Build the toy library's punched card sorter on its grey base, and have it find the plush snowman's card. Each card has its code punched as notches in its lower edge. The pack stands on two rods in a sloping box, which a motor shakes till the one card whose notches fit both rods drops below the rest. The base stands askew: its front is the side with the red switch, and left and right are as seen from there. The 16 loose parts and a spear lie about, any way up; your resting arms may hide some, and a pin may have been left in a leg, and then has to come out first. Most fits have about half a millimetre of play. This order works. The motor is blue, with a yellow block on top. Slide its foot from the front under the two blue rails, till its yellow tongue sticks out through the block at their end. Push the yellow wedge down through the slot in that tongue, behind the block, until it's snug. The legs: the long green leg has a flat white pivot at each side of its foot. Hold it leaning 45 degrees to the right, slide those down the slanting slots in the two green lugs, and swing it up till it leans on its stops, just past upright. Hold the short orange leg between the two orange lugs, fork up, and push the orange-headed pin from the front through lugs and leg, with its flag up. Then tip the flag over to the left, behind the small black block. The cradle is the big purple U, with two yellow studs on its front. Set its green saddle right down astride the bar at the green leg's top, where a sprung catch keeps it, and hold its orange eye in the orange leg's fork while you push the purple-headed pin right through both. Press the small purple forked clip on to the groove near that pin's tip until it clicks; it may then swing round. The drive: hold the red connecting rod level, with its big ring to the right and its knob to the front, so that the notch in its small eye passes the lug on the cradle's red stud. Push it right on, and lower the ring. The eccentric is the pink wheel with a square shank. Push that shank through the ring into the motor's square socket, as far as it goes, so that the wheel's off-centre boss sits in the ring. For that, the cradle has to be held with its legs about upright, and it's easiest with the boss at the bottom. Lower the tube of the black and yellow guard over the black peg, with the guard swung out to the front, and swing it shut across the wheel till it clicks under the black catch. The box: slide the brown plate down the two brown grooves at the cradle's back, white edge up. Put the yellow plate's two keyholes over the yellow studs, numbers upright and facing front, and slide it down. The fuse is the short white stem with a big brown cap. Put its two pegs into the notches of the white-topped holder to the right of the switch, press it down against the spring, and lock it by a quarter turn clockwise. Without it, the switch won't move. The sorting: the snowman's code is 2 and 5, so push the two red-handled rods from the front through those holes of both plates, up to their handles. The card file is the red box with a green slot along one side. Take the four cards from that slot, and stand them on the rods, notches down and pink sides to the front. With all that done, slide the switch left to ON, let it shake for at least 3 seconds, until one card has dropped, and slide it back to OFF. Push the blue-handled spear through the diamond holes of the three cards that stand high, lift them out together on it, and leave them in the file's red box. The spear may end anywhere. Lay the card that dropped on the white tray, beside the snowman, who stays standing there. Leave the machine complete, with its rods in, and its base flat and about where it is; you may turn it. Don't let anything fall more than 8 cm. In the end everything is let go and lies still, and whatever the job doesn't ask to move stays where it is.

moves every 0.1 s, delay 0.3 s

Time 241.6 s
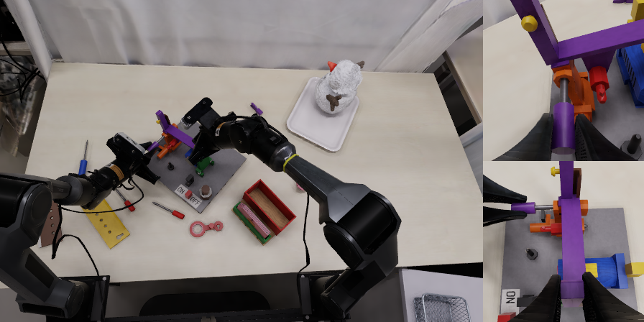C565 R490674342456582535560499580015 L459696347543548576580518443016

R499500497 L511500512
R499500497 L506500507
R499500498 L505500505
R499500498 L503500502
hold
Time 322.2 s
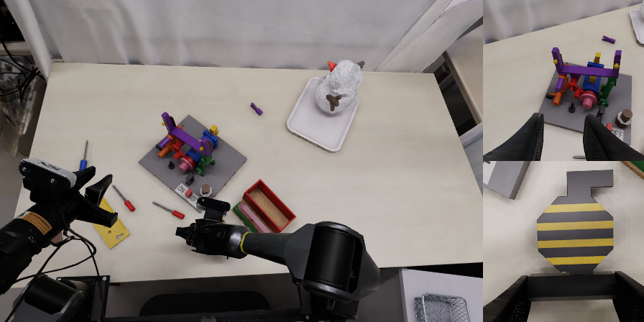C565 R501711288504599515599498483059 L449641303531554579593502462029

R501510500
R501507500
R502504500
R502502500
R502501500
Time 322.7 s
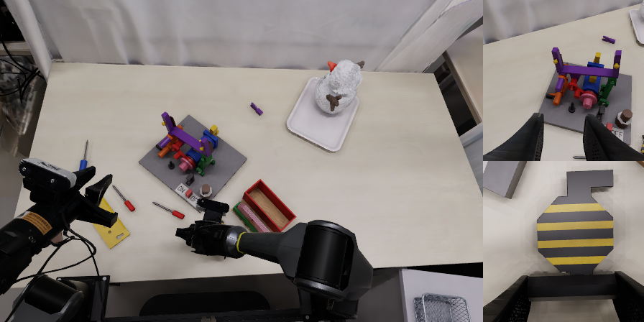C565 R501715288504599515599499483059 L449641303531554579593502462029

R503501500
R503501500
R502501500
hold
hold
hold
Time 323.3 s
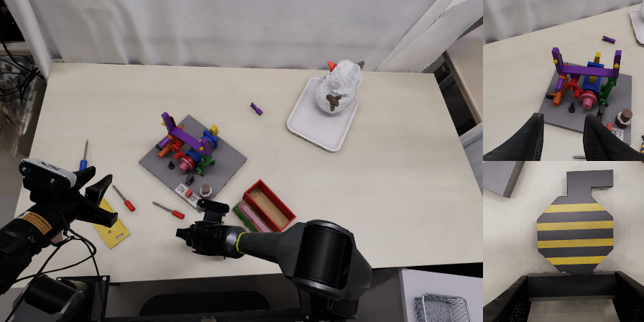C565 R501715288504599515599499483059 L449641303531554579593502462029

R500500500500500500521
R500500500500500500521
R500500500500500500517
hold
hold
hold
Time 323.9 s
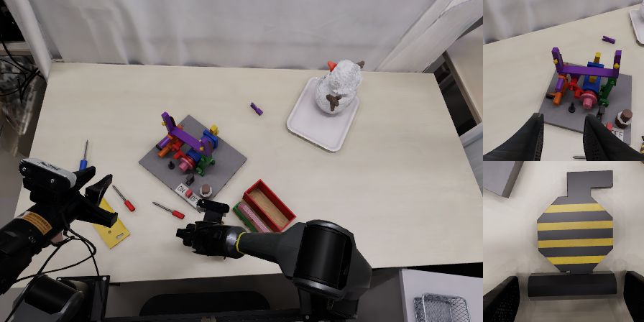C565 R501715288504599515599499483079 L449641303531554579593502462029

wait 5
R500489498 L504503500498500498500
R500477496 L507506501495500496500
R502464499500498501500 L511510502491498493500
R501456502500497503500 L514513503489498491500
R500458504500496505500 L514512502489497491500
R503459510501494507500 L514512502489497491500
R507459515503493509500 L515512501489497490500
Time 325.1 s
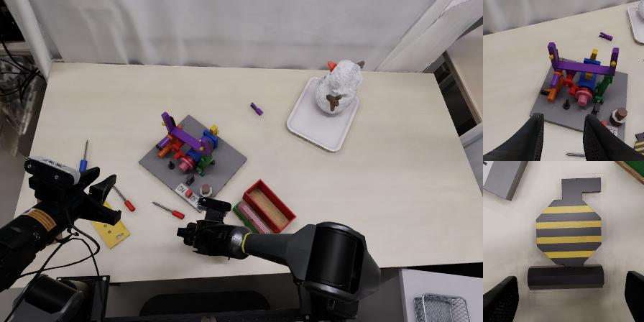C565 R502707287503599516599499486079 L451644304532558575593494464029

R510458518503491510500 L515513501488497490500
R509471512502493506500 L512509501492498492500
R511472511503492506500 L512510501491497492500
R515469511505491507500 L513511501490496492500
R518464514507490508500 L515515500487496491500
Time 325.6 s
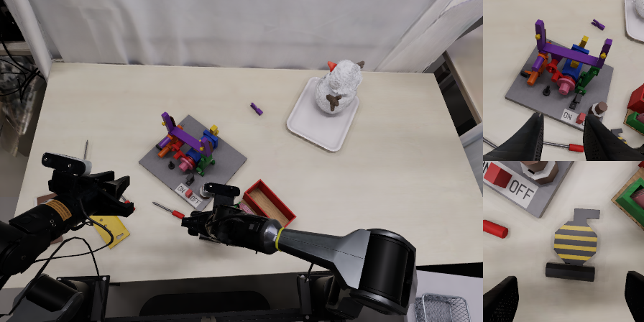C565 R504690294489597520599512497079 L456649304537565566593477471029

R519462514509490508500 L516515499486495491500
R520461513510489509500 L517515499486495490500
R519464512510489508500 L516514499486494491500
R520464510511489507500 L516515499486494491500
R521464509513489507500 L517515498485494491500
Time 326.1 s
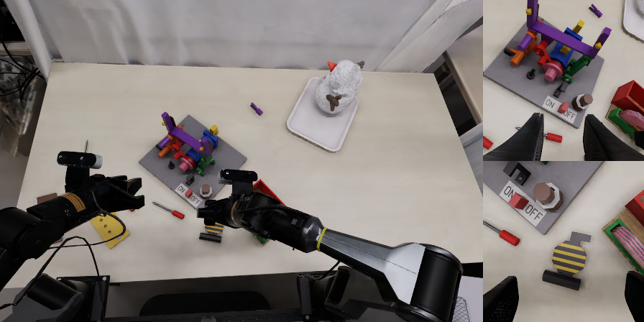C565 R512676300477593528597520513079 L462655304540572557591462483029

R519468507512491506500 L515513498487494492500
R521468506514491506500 L516514497486493492500
R523467505516491505500 L517516497485492492500
R519472504514492504500 L514513497487493493500
R520471502516492503500 L515514497486493493500
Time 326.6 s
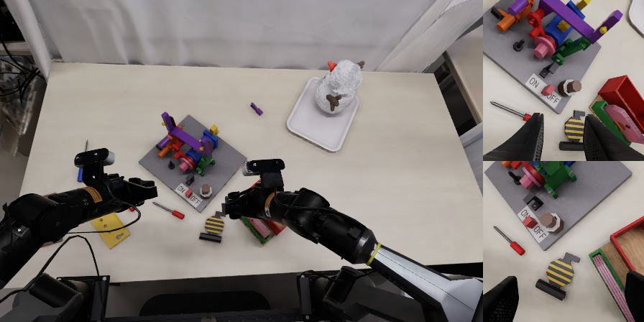C565 R521664303466585539593524530079 L467662304543578545587451501029

R523469501518492503500 L516517496484492493500
R517475500514494502500 L513513496487493494500
R519474499516494501500 L514514495486492494500
R522472497519493500500 L515516494484491494500
R525471495522493499500 L517520493481489494500
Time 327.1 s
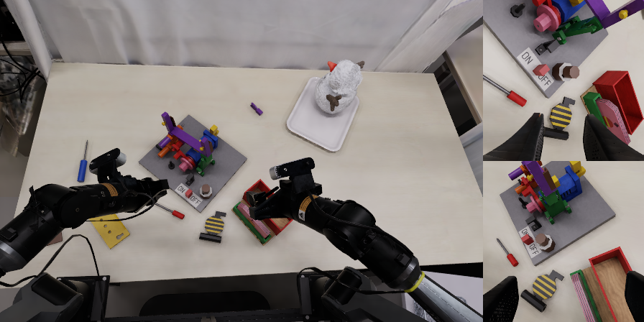C565 R530654304460575552589518543079 L472668303546582534582446520029

R524472494522494498500 L518522493479487494500
R520477494519495498500 L518522492479486494500
R516480494516496498500 L517521491480486495500
R508486496510497500500 L516521490480486495500
R502491498505499501500 L516522490479486496500
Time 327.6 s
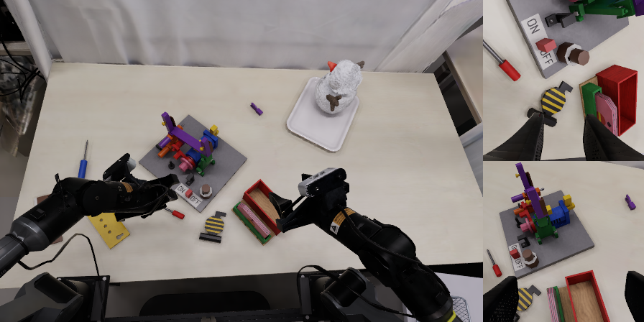C565 R541644302457560568585501553079 L479677301548586519571450549029

R499494500503499502500 L515522489479485497500
R498494500502500502500 L515522488479485498500
R498494500502499502500 L514522488480485499500
R498494500502500503500 L514522488480485499500
R499494500 L513522488480484500500
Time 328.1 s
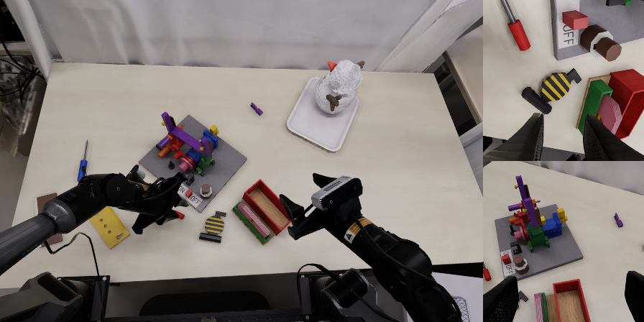C565 R543642302456557570584498554079 L485686297549587504556465575029

R499496500 L512522488480484501500
R499498500 L511521487481484501500
L510519488483486502500
L508515489486489501500
L506513490488491501500
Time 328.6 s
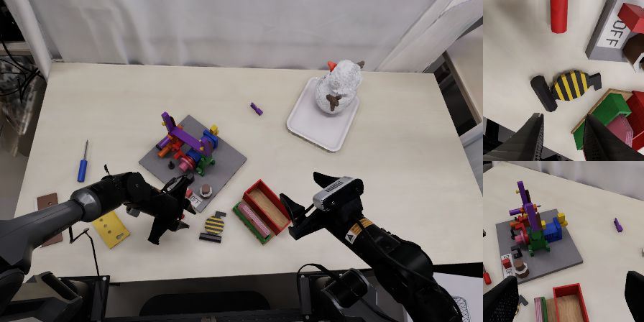C565 R543641302455554571584498554079 L489695294549587493538486591029

L505510491490492501500
L504509491491493502500
L504508491492494502500
L503506493494496501500
L503506493495497501500
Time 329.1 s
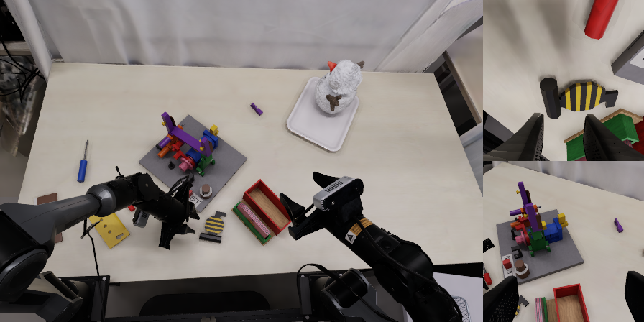C565 R543641302455554571584498554079 L491700292548587487525501597029

L503506493494496501500
L503507492494496501500
L502504493495497501500
L502502494497499500500
L501501495
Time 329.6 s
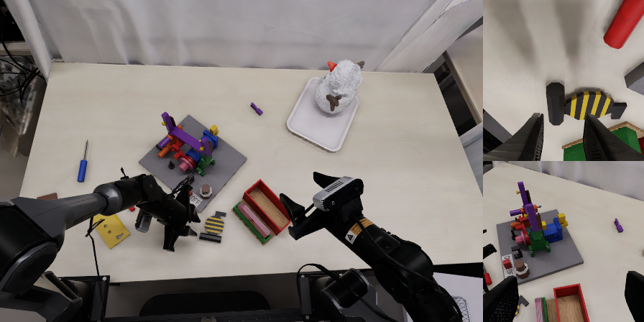C565 R543641302455554571584498554079 L492703291548586484518508598029

L501501495
L501500495
L500500495
L500500496
L500500496
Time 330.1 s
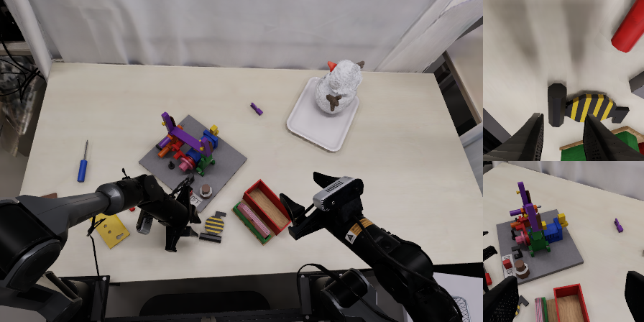C565 R543641302455554571584498554079 L492703291548586484516510598029

L500500496
L500500497
L499500498
L499500498
hold
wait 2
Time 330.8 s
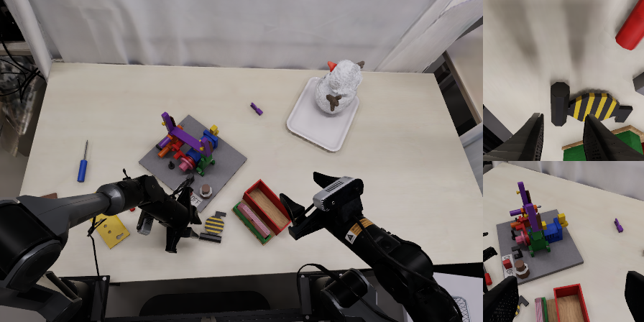C565 R543641302455554571584498554079 L492703290548586483517510598029

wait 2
L504508498
L508514497
L509516497
L509515499
L507513500
L506512500
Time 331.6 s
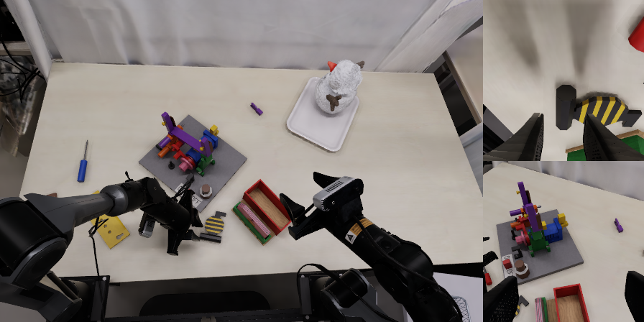C565 R543641302455554571584498554079 L494707288548586481518512598029

L505510501
L504509501
L504509501
L504509501
L504509501
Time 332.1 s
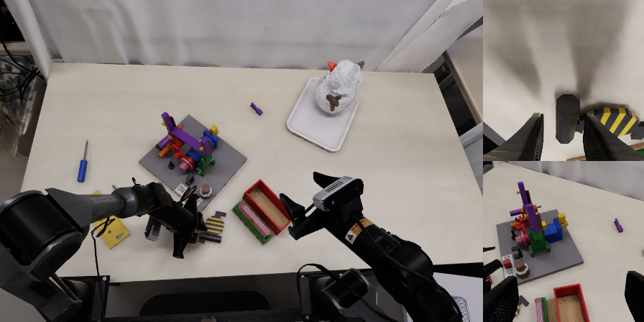C565 R543641302455554571584498554079 L497711287548586481517512598029

L502506502
L501503502
L500502502
L500502502
L500502502
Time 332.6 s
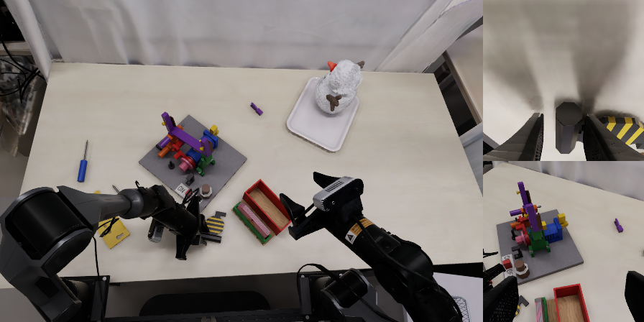C565 R543641302455554571584498554079 L498713287548586481518511598029

L500502502
L500502502
hold
hold
hold
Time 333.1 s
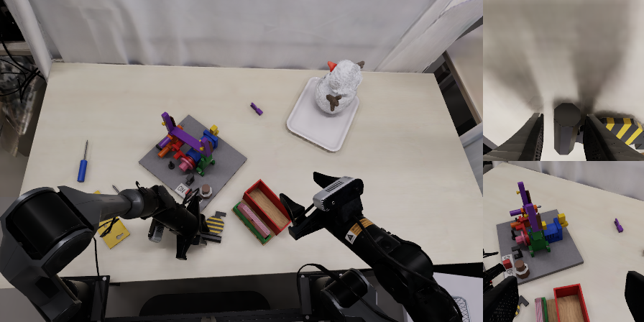C565 R543641302455554571584498554079 L498713287548586482517511598029

hold
hold
L501499500500500500471
L501499500500500500471
L500499500500500500483
L500500501500500500483
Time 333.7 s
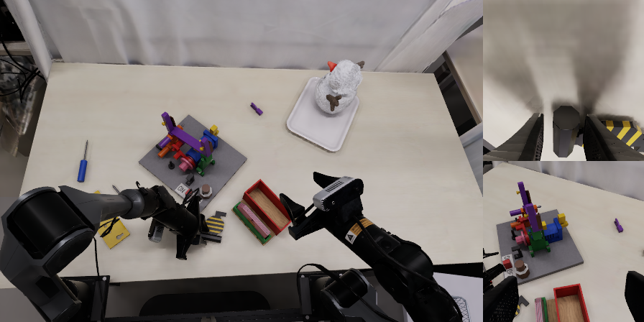C565 R543641302455554571584498554079 L498713287548586482517511598018

L500499501500500500483
hold
hold
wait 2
R490502508498500503500 L499489500
R481503516496501506500 L499479501
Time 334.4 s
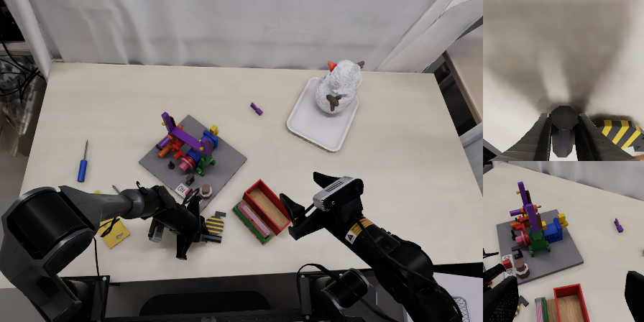C565 R543641302455554571584498554079 L498713287548586482517511598018

R472507523493502510500 L494474499502503501490
R467510526492503511500 L490474497503508501490
R465511526492503512500 L486476495505510502490
R464514525492503512500 L483481496506512503490
R465516524492504511500 L481486498507512504490
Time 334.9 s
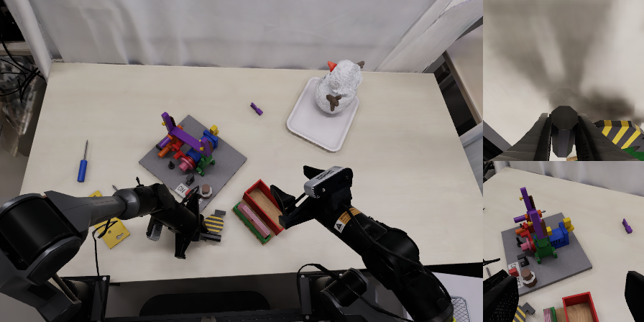C565 R534643309452555568585511551079 L496706287545587482522509597018

R465517523492504511500 L479490498507513505490
R474513516494503509500 L484493499505509504490
R475515515495502507500 L483495500506509504490
R473519515494502508500 L481496502507509504490
R468524517492503509500 L478496504508511505490
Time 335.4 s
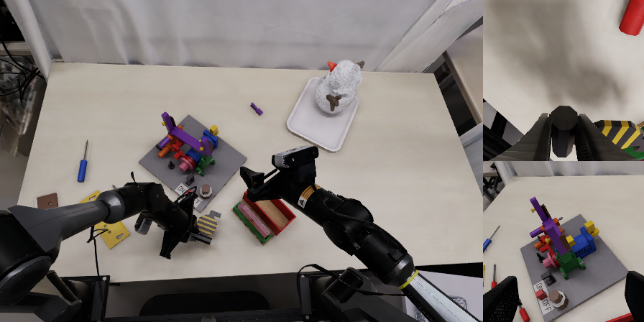C565 R521650318448556564585529544079 L490701286538591483536502593018

R475518513494502507500 L482497502506508504490
R475519511494503507500 L481498505507508505490
R474523510493503508500 L480499508509509505490
R470529511492504509500 L478499511510510506490
R477522508494503507500 L483499508508508505490
